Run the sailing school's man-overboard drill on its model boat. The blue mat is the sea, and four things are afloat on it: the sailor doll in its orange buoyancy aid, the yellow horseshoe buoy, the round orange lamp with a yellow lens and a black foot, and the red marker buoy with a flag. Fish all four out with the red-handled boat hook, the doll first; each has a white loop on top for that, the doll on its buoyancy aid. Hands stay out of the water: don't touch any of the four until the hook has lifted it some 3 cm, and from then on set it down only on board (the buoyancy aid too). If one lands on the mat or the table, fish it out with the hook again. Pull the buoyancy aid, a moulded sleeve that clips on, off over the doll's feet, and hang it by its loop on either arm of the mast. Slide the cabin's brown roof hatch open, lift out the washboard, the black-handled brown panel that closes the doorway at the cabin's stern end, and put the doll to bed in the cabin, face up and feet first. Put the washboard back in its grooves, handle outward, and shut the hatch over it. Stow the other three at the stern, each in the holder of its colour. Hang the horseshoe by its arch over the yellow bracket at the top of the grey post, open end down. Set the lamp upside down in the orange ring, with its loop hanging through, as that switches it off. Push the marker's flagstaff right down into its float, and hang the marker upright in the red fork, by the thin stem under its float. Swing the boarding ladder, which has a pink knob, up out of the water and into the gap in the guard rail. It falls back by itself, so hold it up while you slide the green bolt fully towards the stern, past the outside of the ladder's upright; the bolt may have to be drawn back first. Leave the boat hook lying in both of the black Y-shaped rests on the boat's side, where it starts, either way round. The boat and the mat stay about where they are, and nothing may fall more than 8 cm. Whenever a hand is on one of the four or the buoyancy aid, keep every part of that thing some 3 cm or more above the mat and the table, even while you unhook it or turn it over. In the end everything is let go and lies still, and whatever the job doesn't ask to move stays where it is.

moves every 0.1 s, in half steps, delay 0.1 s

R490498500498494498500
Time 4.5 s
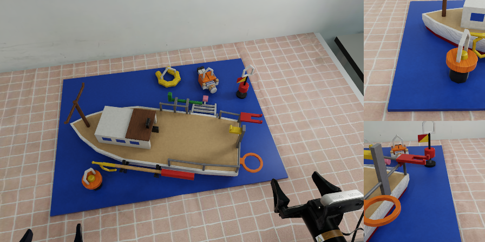C558 R570660304481523595598502519102 L424663274487537592599503513101

R479494502497488493500
R455488503494474487488
R434476506496462481488
R407468507499450475481
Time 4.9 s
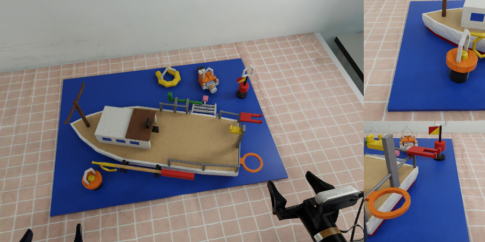C558 R565660305471530591595497531090 L424663274487537592599503513101

R392466510500442469487
R378470511504440466480
R369474512506440467486
R359482512513440466478
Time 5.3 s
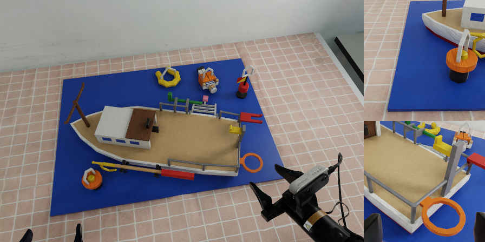C558 R547657306448540576577484561065 L424663274487537592599503513101

R353488512517440465484
R345498511523442466482
R341506510526446468489
R341516510530452473492
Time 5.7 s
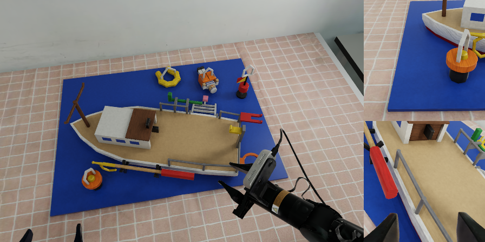C558 R523658308433548557546465582039 L424663274487537592599503513101

R345524511532456473500
R358532507531462477500
R371528506532468482500
R403522506527478487500
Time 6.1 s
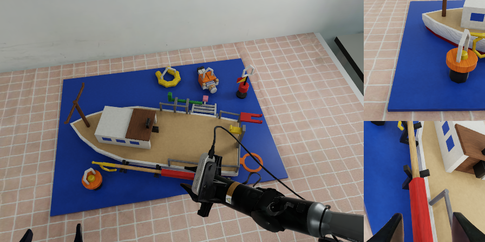C558 R499664310429551547518448584037 L424663274487537592599503513101

R432514505522486492500
R462504505513492496500
R481498504508498502500
R491492506
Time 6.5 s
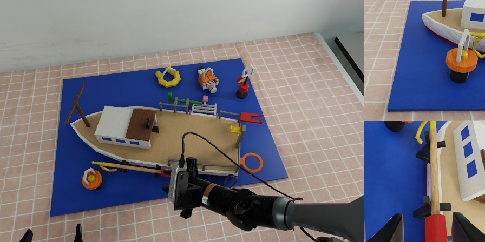C558 R491667310428551546509441580037 L424663274487537592599503513101

R495492505
R495492505
R495494505
R497494504
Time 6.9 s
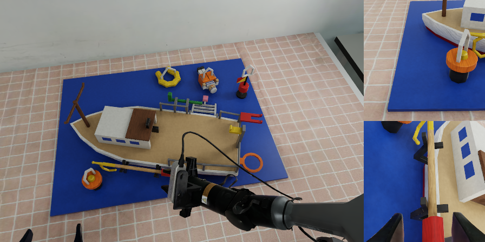C558 R491667310427550547510440580037 L424663274487537592599503513101

R497496504
R498496502
hold
hold
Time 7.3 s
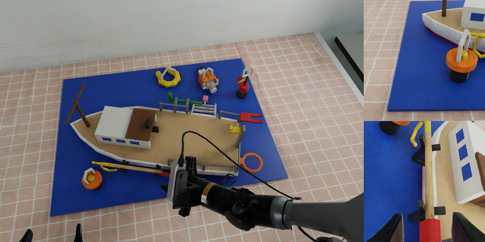C558 R491666311427549548511440579037 L424663274487537592599503513101

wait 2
R501506504
R500512508
R501522516
R502526521
R504526521
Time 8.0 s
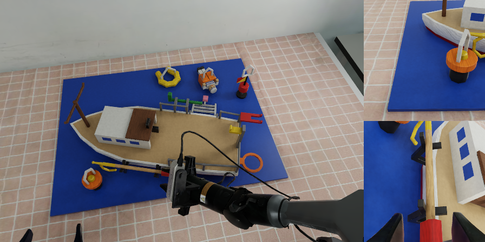C558 R490669312427549548511440579037 L424663274487537592599503513101

R503522517
R503520515
R504518513
R506518513
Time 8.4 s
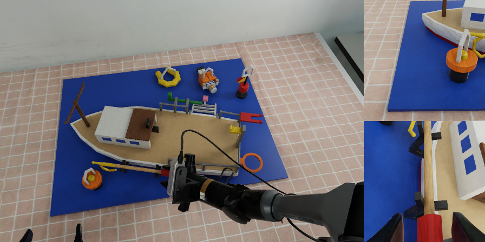C558 R490672315427549548511440579037 L424663274487537592599503513101

R504514509
R504514509
R505514507
R505510505
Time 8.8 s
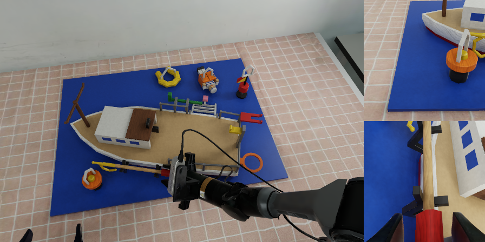C558 R490674317427549548511440579037 L424663274487537592599503513101

R506506503
R504504501500502500463
R504504501500502500463
R504504499500500500479
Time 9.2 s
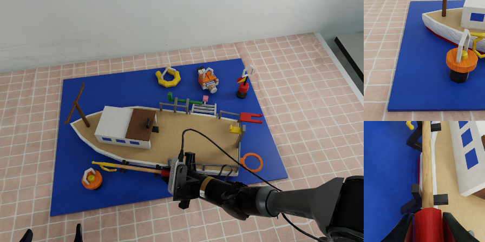C558 R490674317427549548511440579021 L424663274487537592599503513101

R506504499498500500480
R504506499498500500480
R504504499498500500480
R504504499
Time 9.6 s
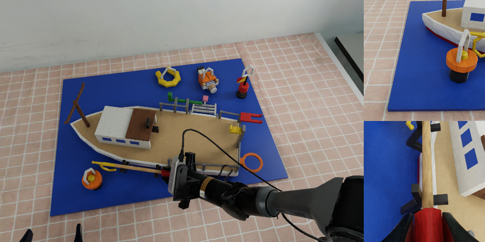C558 R490674317427548548512440579021 L424663274487537592599503513101

R504504501
R504504501
R502504500
R502504500
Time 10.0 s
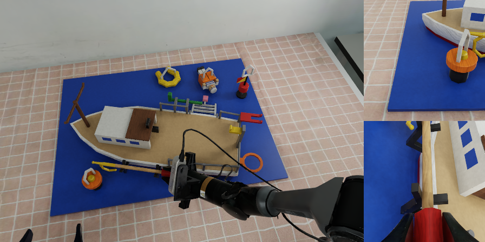C558 R490674317426548548512440579021 L424663274487537592599503513101

R502504500
R502504500
R502504500
R502504500
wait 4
R502496500
R502490500
R500474500500502502490
R500456500501502504490
R496430499502502509490
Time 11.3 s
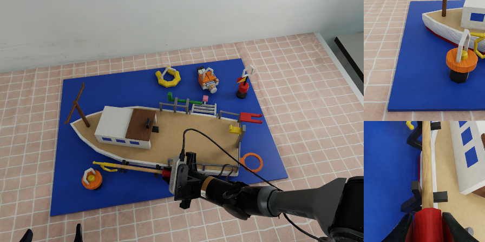C558 R492673317428550547511441580021 L424663274487537592599503513101

R492404500504504511490
R491386506505508515490
R492380509505510515490
R505386527501514515490
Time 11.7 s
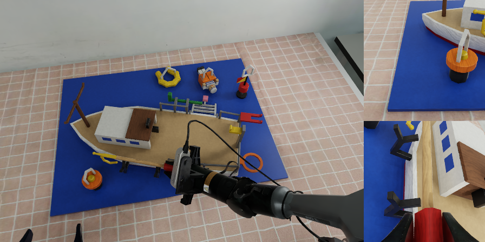C558 R493661318429548551518442579021 L424663274487537592599503513101

R518392546497518514490
R540406577491526513490
R558414603488530510490
R573430620485536503490
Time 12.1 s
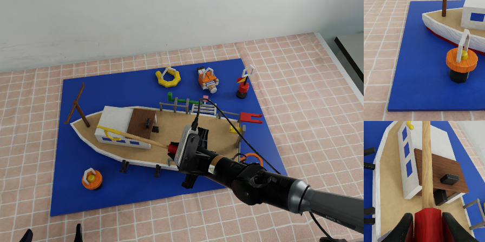C558 R499650329435549558531447579021 L424663274487537592599503513101

R579442627484538501490
R585460628483542493490
R585480628482544488490
R588494623485548483490
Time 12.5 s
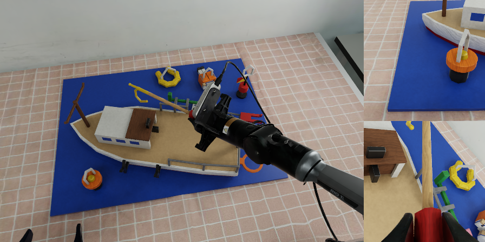C558 R514646349452558565548455575021 L424663274487537592599503513101

R589500619492550480490
R583502610500552480490
R582502605508554479490
R573498596514550480490
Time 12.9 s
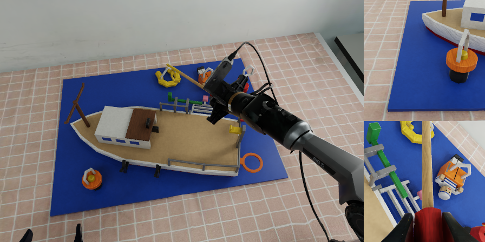C558 R531651369485567573564450559021 L424663274487537592599503513101

R567496588518546481490
R548490568519534487490
R531484551518526491490
R513478529513512496490
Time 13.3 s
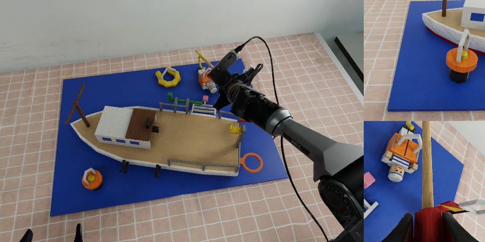C558 R539654377505563577569442543021 L424663274487537592599503513101

R501474516510504500490
R494472509508500500490
R491472506508500502490
R491472506508498502490
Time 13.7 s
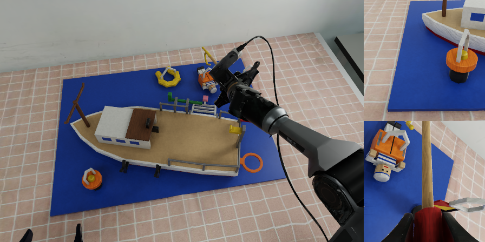C558 R540653379507562578570441540021 L424663274487537592599503513101

R489472506506498501490
R489476504
R494484501
R496492497
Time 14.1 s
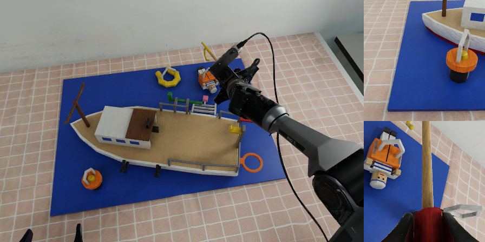C558 R539651380507560580570440539021 L424663274487537592599503513101

R498496498
R498496498
hold
hold
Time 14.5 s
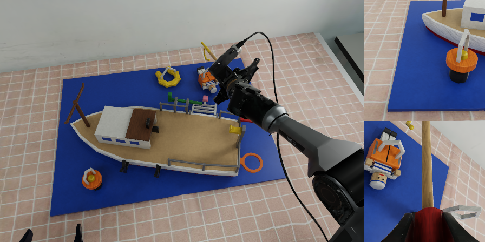C558 R539651380507560580570440539021 L424663274487537592599503513101

hold
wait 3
R500508502
R500516502502500498490
R497534504
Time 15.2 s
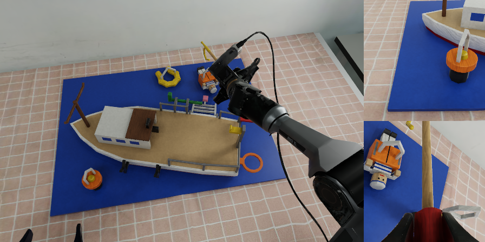C558 R539650380507559580570440538021 L424663274487537592599503513101

R499552504501498496490
R495566505501496496490
R491572506499494496490
R491560506500494498490
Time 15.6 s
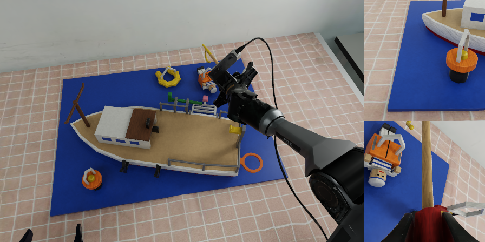C558 R540658381508558581569438537021 L424663274487537592599503513101

R491550504500494498490
R491534502
R494524501
R497518495
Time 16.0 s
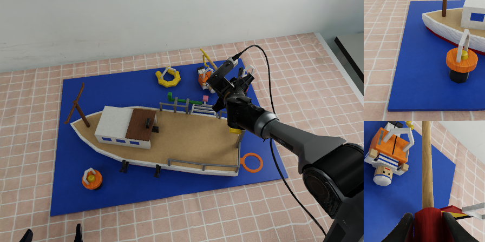C558 R539661381507557582568437537021 L424663274487537592599503513101

R498518491
R501518484
R504512478
R505506473
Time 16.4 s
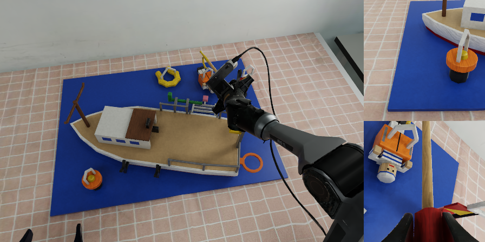C558 R540663379507558581568437539021 L424663274487537592599503513101

R508502471
R508500471
R508498471
R507492473
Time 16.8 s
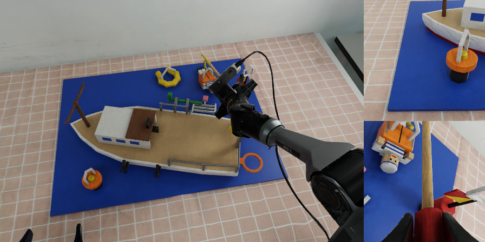C558 R541661375507558581568438539021 L424663274487537592599503513101

R506488477
R507476483
R507470487
R506460491
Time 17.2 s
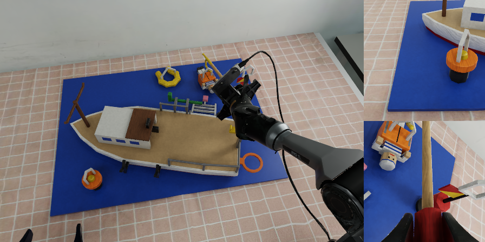C558 R542657372505558581567438540021 L424663274487537592599503513101

R505448497
R504442501
R504444503
R504458501
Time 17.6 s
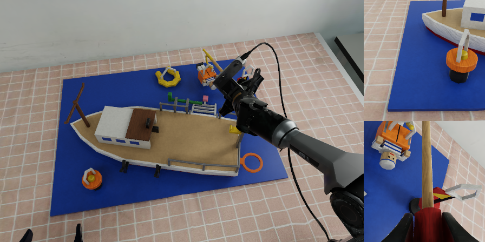C558 R542648372506558581567437540021 L424663274487537592599503513101

R502470500
R502482500
R502490502
R500492502
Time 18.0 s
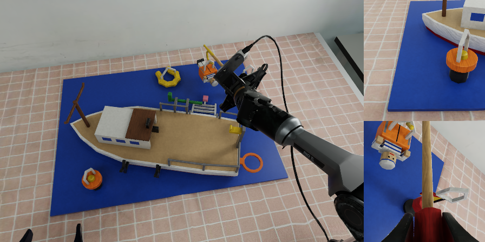C558 R542646372507558581567437540021 L424663274487537592599503513101

R500494502
R500494502
R500494502
R500494502
R500494502
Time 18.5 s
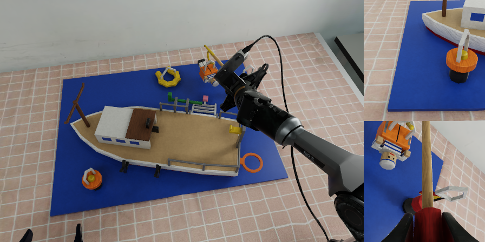C558 R542646372507558581567437540021 L424663274487537592599503513101

R500496502
hold
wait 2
R492492500
R482486501500498500490
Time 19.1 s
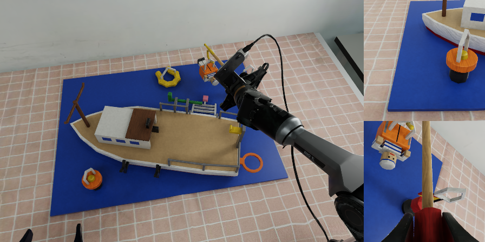C558 R542645372506558581567437539021 L424663274487537592599503513101

R460470496500494500490
R441462491498490500490
R418456482498486500490
R407458476498484498490
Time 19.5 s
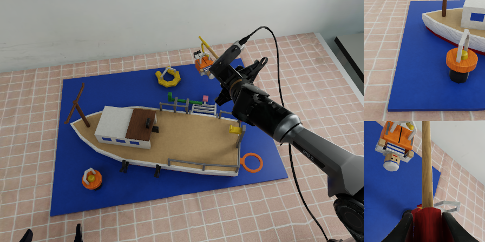C558 R534637372502556583567438540021 L424663274487537592599503513101

R408466468496484497490
R415476465496484497490
R432486471496486497490
R433490467496488497490
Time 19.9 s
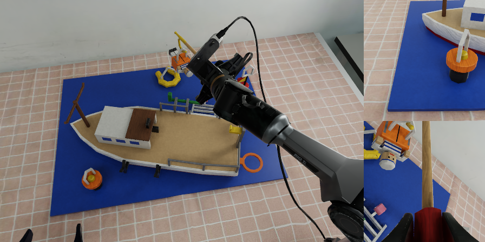C558 R520629366494556583564438546021 L424663274487537592599503513101

R430490462497488495490
R436494461497488495490
R433496455499486496490
R432500450498486498490
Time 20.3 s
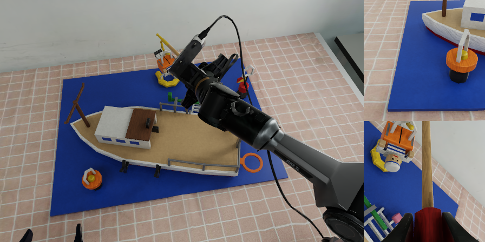C558 R509625360489556582560438550021 L424663274487537592599503513101

R440502454498488498490
R438504449498490498490
R437504445498490498490
R445506449500490498490
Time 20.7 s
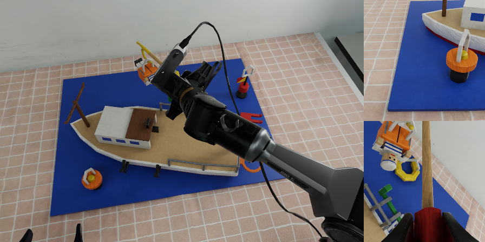C558 R500624352484556581558439554021 L424663274487537592599503513101

R443508444500490498490
R444512440502488498490
R449512445501490496490
R450516442503490496490
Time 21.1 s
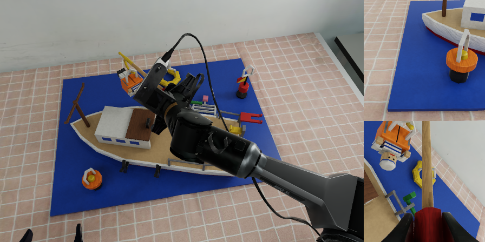C558 R491624342478555580555439557021 L424663274487537592599503513101

R451522436501490496490
R458522443501492496490
R460532443501492494490
R464540444501494494490
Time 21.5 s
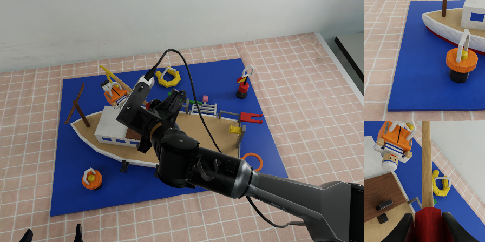C558 R483625331472555579552440560021 L424663274487537592599503513101

R475538463501496494490
R484542477501498494490
R489546486503498494490
R495552493503498494490
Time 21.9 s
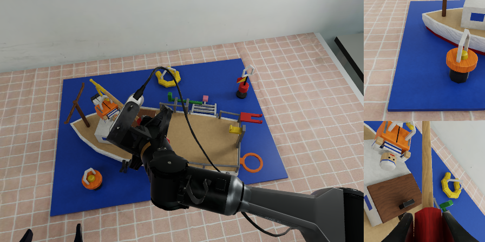C558 R481629326472555579552439560021 L424663274487537592599503513101

R493552497503498494490
R492540498
R490534500
R490532498
